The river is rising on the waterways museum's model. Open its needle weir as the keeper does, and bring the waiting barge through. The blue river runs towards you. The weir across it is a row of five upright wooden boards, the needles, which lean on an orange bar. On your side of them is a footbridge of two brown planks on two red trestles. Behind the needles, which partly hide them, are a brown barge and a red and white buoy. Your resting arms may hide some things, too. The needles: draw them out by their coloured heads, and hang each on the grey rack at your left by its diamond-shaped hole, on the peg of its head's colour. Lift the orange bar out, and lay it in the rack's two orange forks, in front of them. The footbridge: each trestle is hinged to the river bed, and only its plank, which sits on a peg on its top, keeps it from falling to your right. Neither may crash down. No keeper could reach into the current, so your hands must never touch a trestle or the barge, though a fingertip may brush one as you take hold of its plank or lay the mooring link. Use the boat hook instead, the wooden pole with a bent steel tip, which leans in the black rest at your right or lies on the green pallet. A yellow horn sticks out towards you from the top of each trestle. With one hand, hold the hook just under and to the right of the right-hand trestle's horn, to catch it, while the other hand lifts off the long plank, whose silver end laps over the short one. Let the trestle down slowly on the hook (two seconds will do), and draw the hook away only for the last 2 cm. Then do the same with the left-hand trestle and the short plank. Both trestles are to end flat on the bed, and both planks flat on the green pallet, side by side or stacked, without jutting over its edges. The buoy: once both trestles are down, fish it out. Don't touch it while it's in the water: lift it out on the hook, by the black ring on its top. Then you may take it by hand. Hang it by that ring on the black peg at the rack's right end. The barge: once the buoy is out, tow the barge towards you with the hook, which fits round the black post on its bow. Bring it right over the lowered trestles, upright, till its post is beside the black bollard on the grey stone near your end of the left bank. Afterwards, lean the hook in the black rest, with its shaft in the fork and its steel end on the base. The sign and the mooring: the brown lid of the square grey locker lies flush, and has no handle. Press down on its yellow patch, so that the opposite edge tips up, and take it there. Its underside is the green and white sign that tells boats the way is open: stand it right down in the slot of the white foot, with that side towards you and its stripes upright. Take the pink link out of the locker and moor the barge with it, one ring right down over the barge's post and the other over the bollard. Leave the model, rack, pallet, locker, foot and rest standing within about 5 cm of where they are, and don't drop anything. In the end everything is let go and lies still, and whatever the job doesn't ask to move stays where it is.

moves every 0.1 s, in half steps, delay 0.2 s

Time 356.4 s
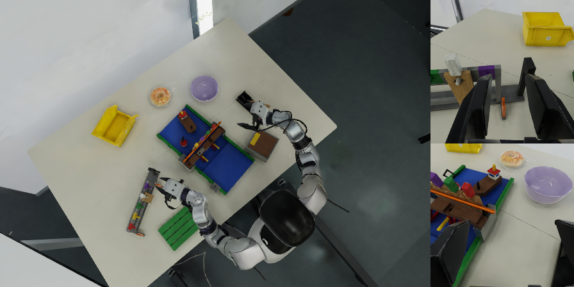C573 R526762362415542530533498594082e590757317 L449765298414525545547503588030e501776245

L610502596504522509500
L614504593506522509500
L613504591506522509500
Re500500500 L577502559504514507500e529496526
Re500500500 L538500528501506504500e509496512
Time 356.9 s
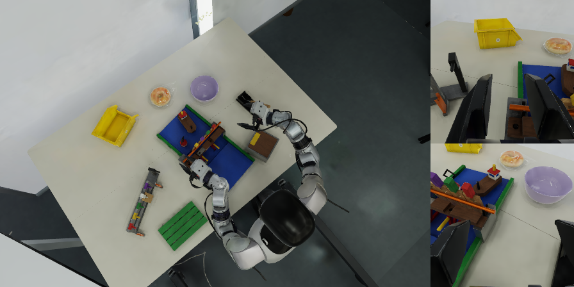C573 R526762362415542530533498594082e590757317 L472765319422517560561503579030e508777252

L537508534503506503500
Re500500500 L535508535502508501500e503494512
L554518551502512501500
L531530542504508501500
L513548536502506500500
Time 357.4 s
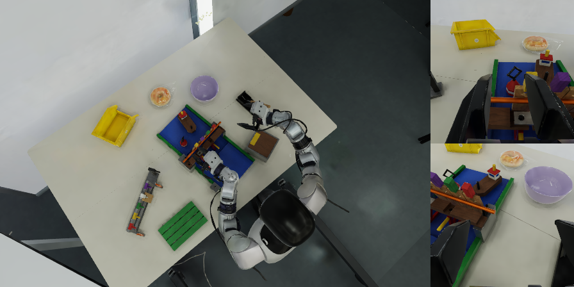C573 R526762362415542530533498594082e590757317 L480767327424514563564505576030e511776255

L498530517
L502514508
L507500504
L507498502
L507498502
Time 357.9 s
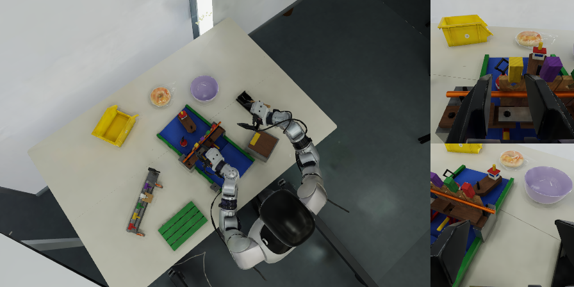C573 R526762362415542530533498594082e590757317 L481774331425514565566504575030e511776256

L507496502
L507496502
L505498503
L504498501
hold
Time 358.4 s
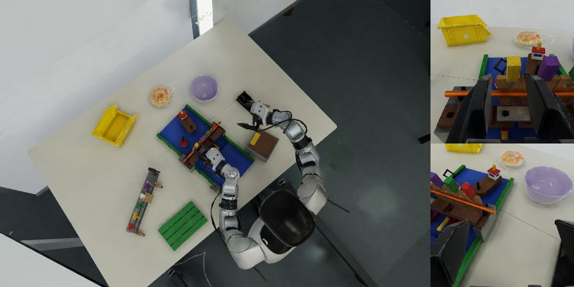C573 R526762362415542530533498594082e590757317 L481773331426514565567504575030e512776256

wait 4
L492502510
L484504520502500501500
L475506525
L471506524
L479504514
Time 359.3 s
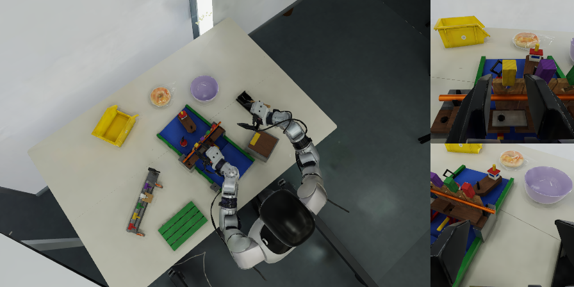C573 R526762362415542530533498594082e590757317 L480774334426513566567504574030e511775257

L487502505
L494500501500500500477
L494498501500500500477
L496498501500500500488
L496498499500500500495
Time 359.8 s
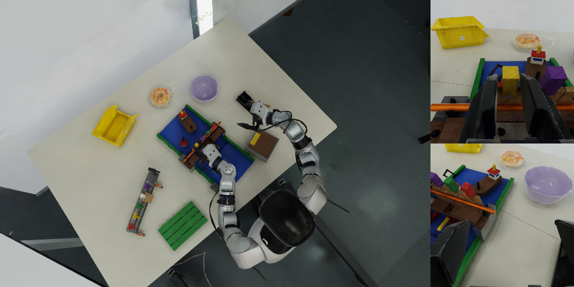C573 R526762362415542530533498594082e590757317 L478775335426513566567503574012e511774259

L496498501500500500495
L498498500500500500495
L493484506497500495490
L490470509491500488490
L497432503493500489490
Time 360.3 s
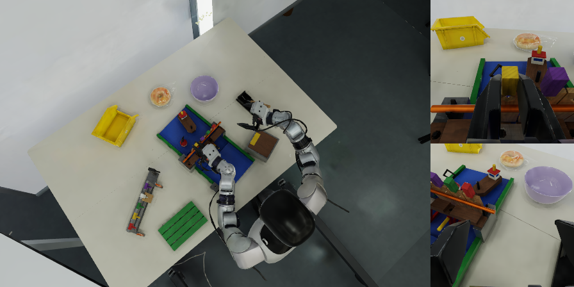C573 R526762362415542530533498594082e590757317 L477774336426515566567504574012e510772260

L504408493494500493490
L502396473497496495490
L489392457497494497490
L457438424497486495490
L430482400495480495490
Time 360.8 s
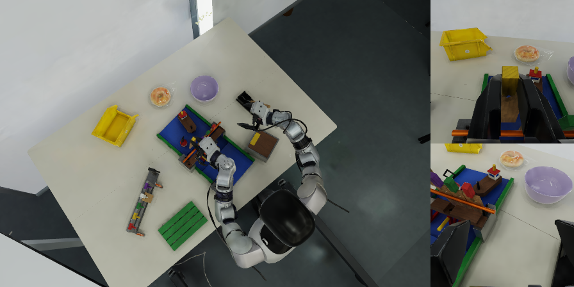C573 R526762362415542530533498594082e590757317 L476752333425518564565503576012e507767265

L414508385497476497490
L411508384498474499490
L416508385500476498490
L420510384499478496490
L427514378499482496490
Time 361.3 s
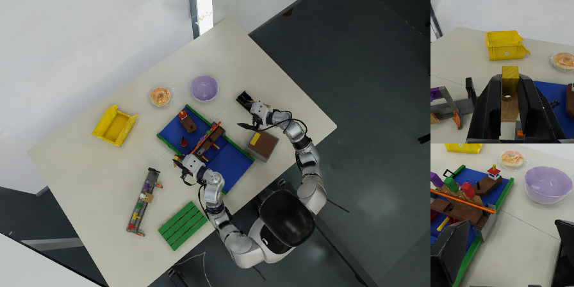C573 R526762362415542530533498594082e590757317 L458751309415522548550503587012e502769259

L434518374499486496490
L442520372497490497490
L444520372499490496490
L446520373499490494490
L445520371499490494490
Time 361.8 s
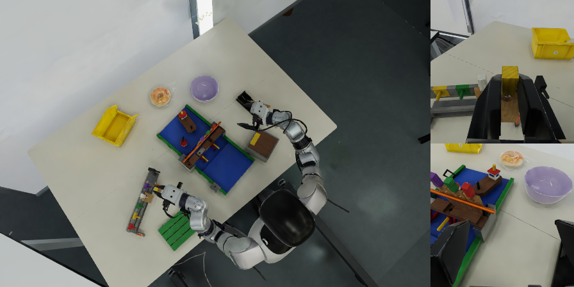C573 R526762362415542530533498594082e590757317 L440755277409525534536503593012e496773241

L445540404498494492490e493496382
L445560435498496490490e505494396
L452566479501498487490
L458560498500498490490
L475538498497498495490
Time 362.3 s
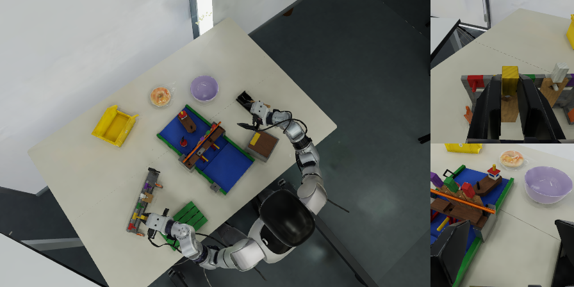C573 R526762362415542530533498594082e590757317 L430765262410531531533502594012e495773225

L487520491
L493506489
L495504489
L495504489
L497504488
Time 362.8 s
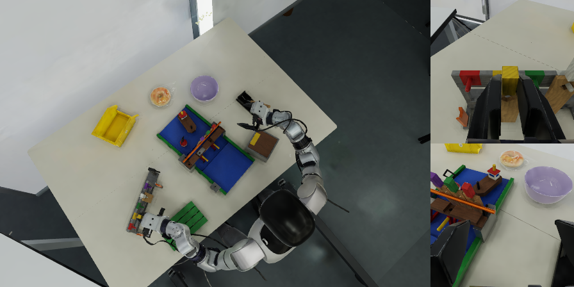C573 R526762362415542530533498594082e590757317 L427769263411534531533501594012e495773223

L498502492
L499500496
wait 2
L492504500502498500490
L486508501
L479508505
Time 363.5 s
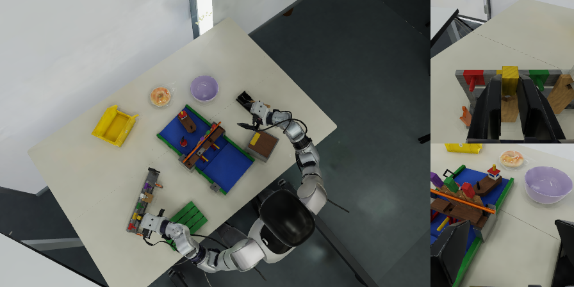C573 R526762362415542530533498594082e590757317 L427770261411534530532502595012e495773222

L476504510502500501490
L478504510
L481508507
L491506504500500502519
L496504501500500500519
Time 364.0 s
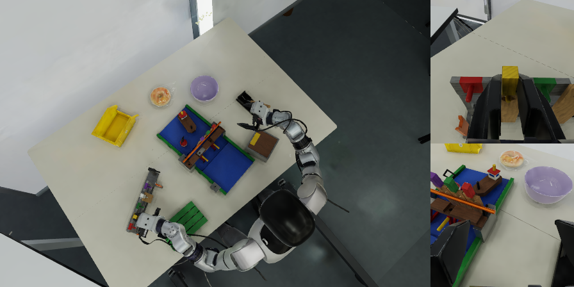C573 R526762362415542530533498594082e590757317 L422771263411534530532501595012e494772223

L500502502500500500514
L500500502
hold
hold
hold
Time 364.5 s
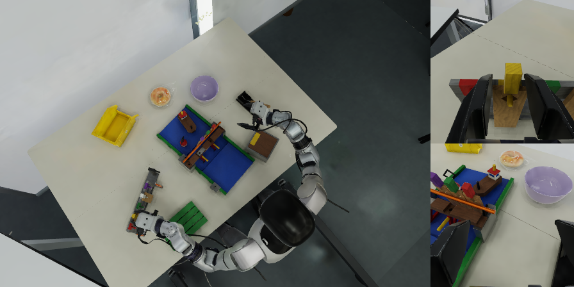C573 R526762362415542530533498594082e590757317 L422772263410533529532501595030e494772223

L526486496
L551474489
L568468526503506503500
L574472564501512506500
L573480603502516508500
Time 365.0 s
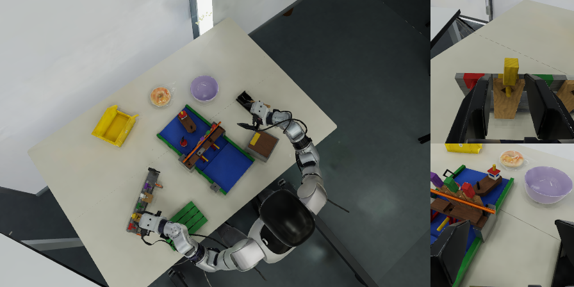C573 R526762362415542530533498594082e590757317 L428768262410533529531501595030e495773225

L571484620500518510500
L571490629500518510500
L569488627501516512500
L578494623500516510500
L585498619500516510500
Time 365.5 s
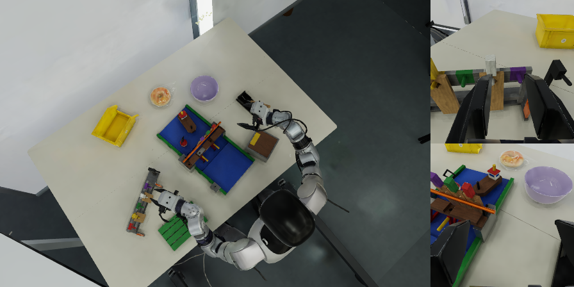C573 R526762362415542530533498594082e590757317 L443764288413525542543501590030e499776238

L598502612502518508500
L605502606502520508500
L609502601502520508500
L611502600504520509500
Re500500500 L576500566504512507500e530496532
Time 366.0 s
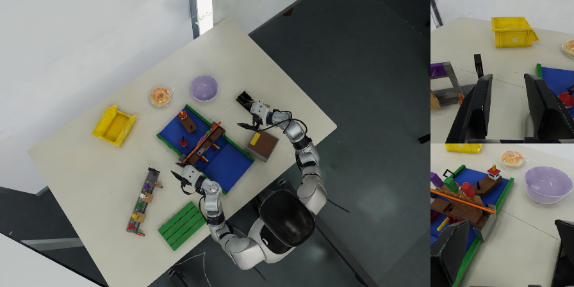C573 R526762362415542530533498594082e590757317 L464764312418520553555503584030e505776250

L576500564504512507500e532494531
Re500500500 L552498543503508503500e516492523
Re500500500 L536496528502506501500e501492514
Re500500500 L515496509e488494503
L554500542502512501500
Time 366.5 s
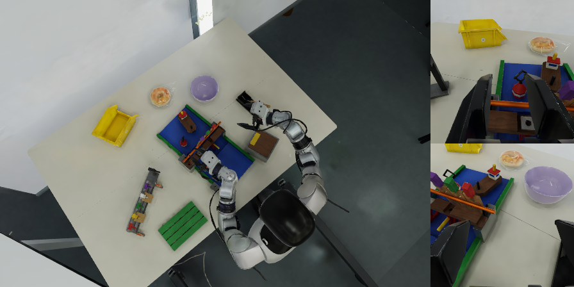C573 R526762362415542530533498594082e590757317 L476765324420516558560504580030e510775257

Re500500500 L554500542502512501500e512490522
Re500500500 L538500530502508501500e504492516
L540506537503508503500
Re500500500 L540506535502508500500e507490519
Re500500500 L531504525502506500500e501490514
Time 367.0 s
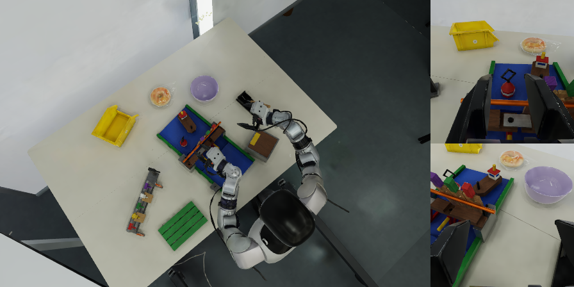C573 R526762362415542530533498594082e590757317 L482766329422515561562504578030e510773259

L540508537504508501500
L533530543504508501500
L516546539502506501500
L500528518
L507508511
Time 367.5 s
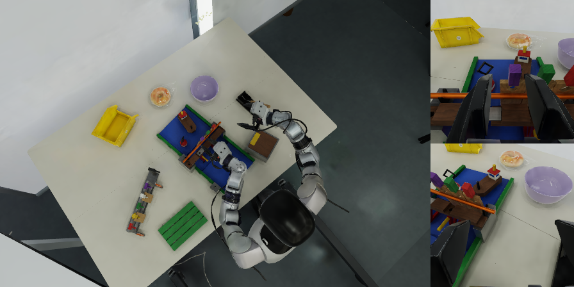C573 R526762362415542530533498594082e590757317 L487772336425515564565504576030e512772262

L514492507
L514492507
L514492507
L514492507
L509494504
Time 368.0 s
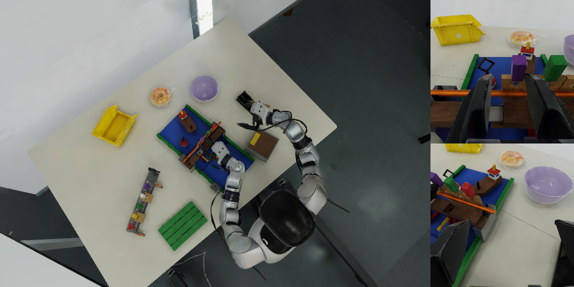C573 R526762362415542530533498594082e590757317 L487774337425514565566504575030e512772262

L505494503
L502496501
L502496501
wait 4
L490500511500502500500
L482502519502504500500
L473508523
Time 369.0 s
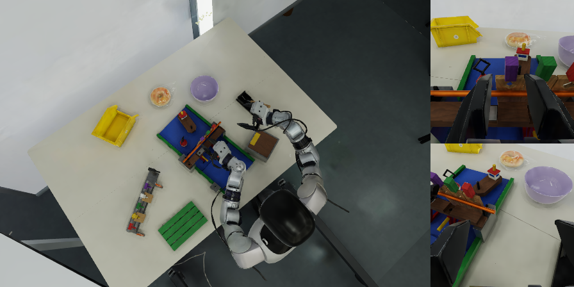C573 R526762362415542530533498594082e590757317 L488773338426513566567504574030e512771263

L468514520
L476512510
L486510503
L494506500498498499477
L496506499498498499477
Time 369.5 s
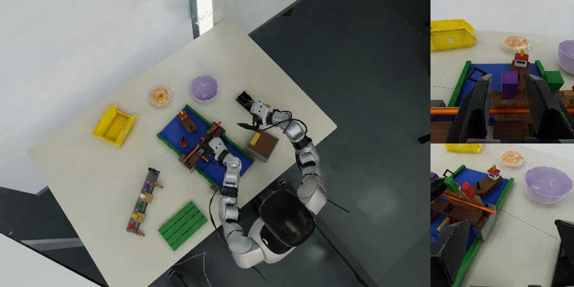C573 R526762362415542530533498594082e590757317 L484773342427512567568503573024e511769265

L496506499498500499488
L498506499500500498495
L498506499498500499495
L498504499498500499495
L492488502494500493490
L487472507488500486490
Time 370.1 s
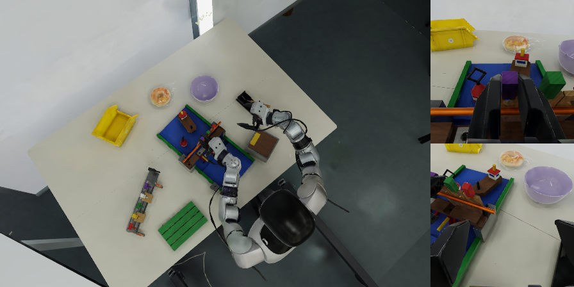C573 R526762362415542530533498594082e590757317 L483773342427512567568503573013e511768266

L496426501491500490490
L507390494497500495490
L491386463500494498490
L468398438500490498490
L436442407498484499490
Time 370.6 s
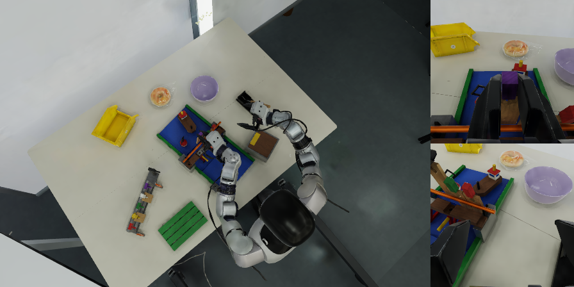C573 R526762362415542530533498594082e590757317 L483757342427519566567503574012e507764268

L417474389500480498490
L406496379500476498490e480538453
L406498379501476498490e485534456
L398500373502474500490
L396504371500472500490
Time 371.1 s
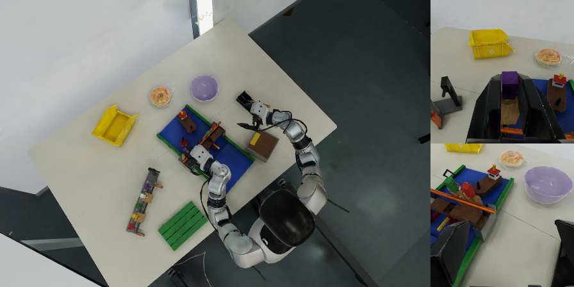C573 R526762362415542530533498594082e590757317 L465751319419523554555502583012e501767261

L409518374499474496490
L416532379498474492490
L424554408497478488490
L432568441497482486490
L446574482497490486490
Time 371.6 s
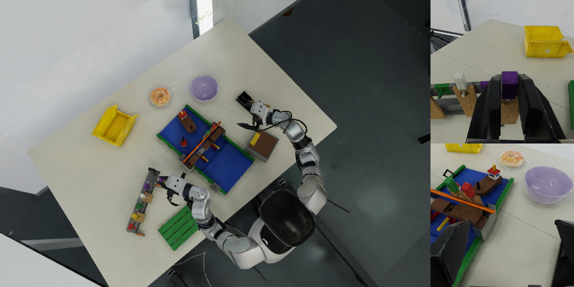C573 R526762362415542530533498594082e590757317 L444757291410527534536504593012e496772249

L455570503498492490490
L476544510499496494490
L486520501
L495504497
L497500497
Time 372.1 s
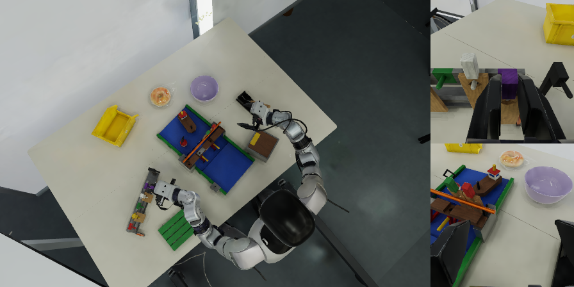C573 R526762362415542530533498594082e590757317 L436770290411535529532502595012e495773243

L497498495
L497500497
L497500497
L497500497
hold
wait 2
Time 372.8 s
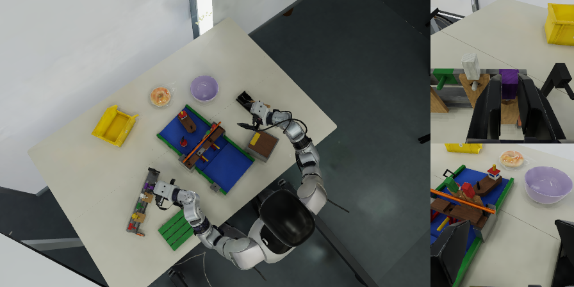C573 R526762362415542530533498594082e590757317 L436770289411534529531502595012e495773243

hold
L514470490501502506490
L528442481505502511490
L529442485507502511490
L521464495506502509490
L502504510502502500490
L488534519500502494490
L487534515499502494490
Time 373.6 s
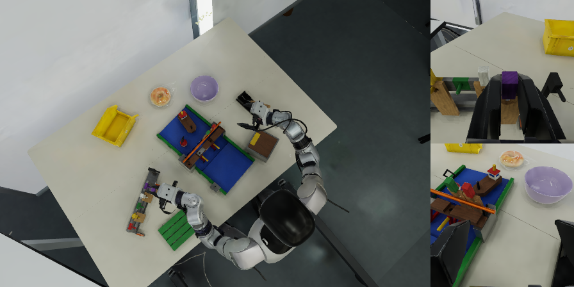C573 R526762362415542530533498594082e590757317 L439761287408527530531502595012e496773243

L493518506
hold
hold
hold
L493504504
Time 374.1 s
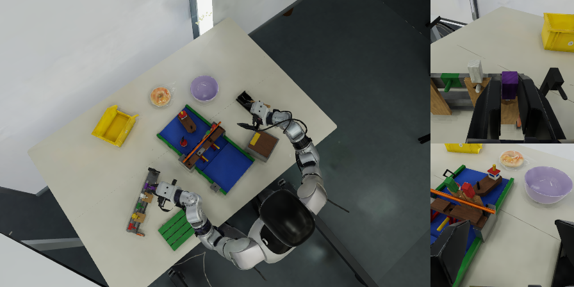C573 R526762362415542530533498594082e590757317 L438766289409530530532502595012e496774242

L485508506502500501490
L477508508
L475504508
L477504508
L482504509
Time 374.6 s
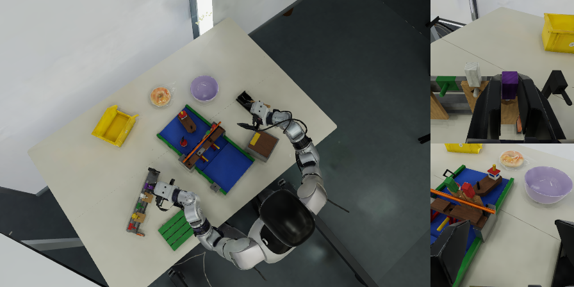C573 R526762362415542530533498595082e590757317 L435768290409529530532502595012e495773242

L489500505500498502519
L494496501500498502519
L498494500500500502514
L499496502
L499496502
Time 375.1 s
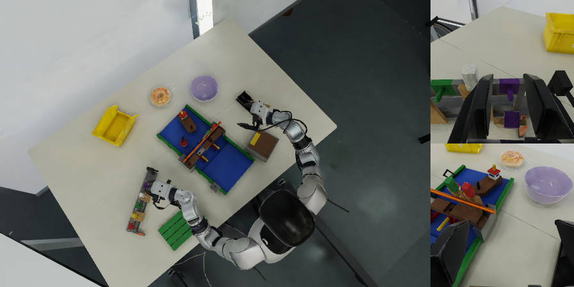C573 R526762362415542530533498595082e590757317 L433769291409529530532502595030e494772242

L500496500
L500496500
L527484493
L554472487
L580474523503516505500
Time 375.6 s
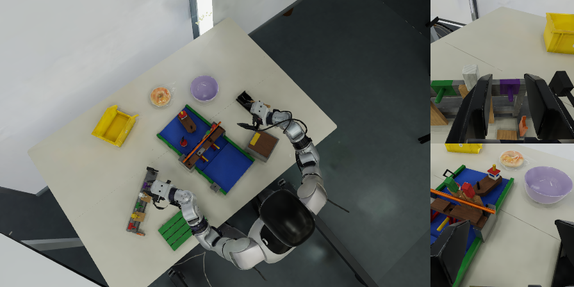C573 R526762362415542530533498595082e590757317 L433767290409528530532502595030e495773243

L592482564502532510500
L604492594500536510500
L612500604502534508500
L615502606501528506500
L616504603499522504500
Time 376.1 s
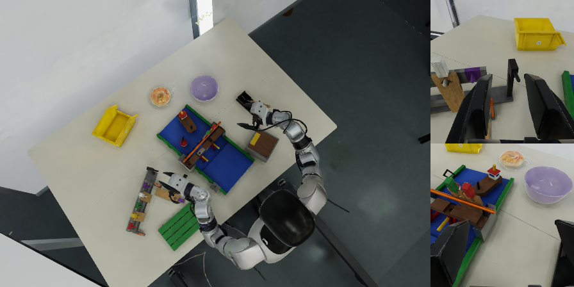C573 R526762362415542530533498595082e590757317 L453763303415523547549502587030e500775247

L616508603497520503500
L616510601497520503500
Re500500500 L573508562498512500500e531492535
Re500500500 L533508527e512496514
L549506541498508500500
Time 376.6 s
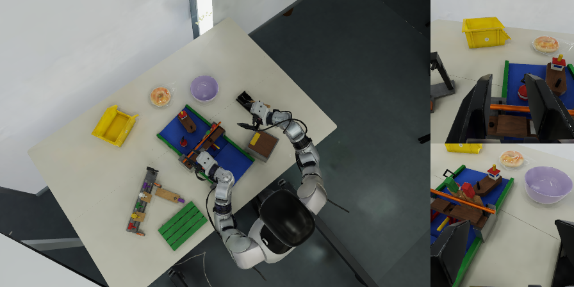C573 R526762362415542530533498595082e590757317 L477764325423521561562503578030e508774257

Re500500500 L549504541500508500500e514488521
Re500500500 L535506526498506500500e503492514
Re500500500 L509506504e490496500
L551506541500510498500
Re500500500 L553504540501510498500e514486523
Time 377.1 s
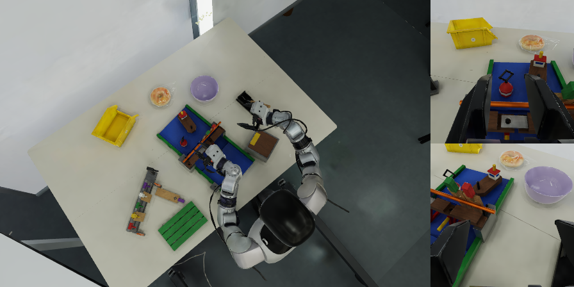C573 R526762362415542530533498595082e590757317 L481764329423520561563505577030e510772261

Re500500500 L535506526500506498500e506490515
L540514537500508498500
Re500500500 L542514537499508496500e513486519
Re500500500 L531512523500506498500e505488513
Re500500500 L510506506e490494502
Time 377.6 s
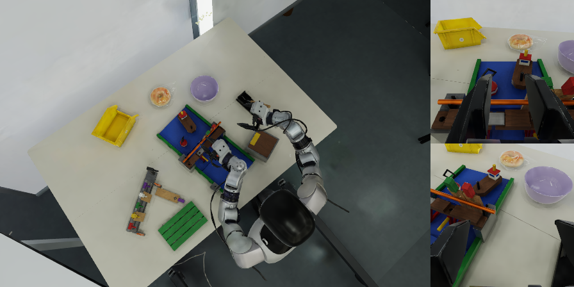C573 R526762362415542530533498595082e590757317 L491765338427520566568504573030e511768265

L542514537500508498500
Re500500500 L540512535500508498500e517484520
L522534530498506499500
L493548520
L496538516
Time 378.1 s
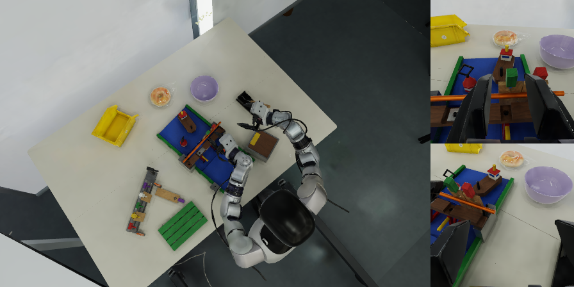C573 R526762362415542530533498595082e590757317 L494768342429520568570505572030e513766268

L504520507
L509504504
L509502502
L511500501
L511500501
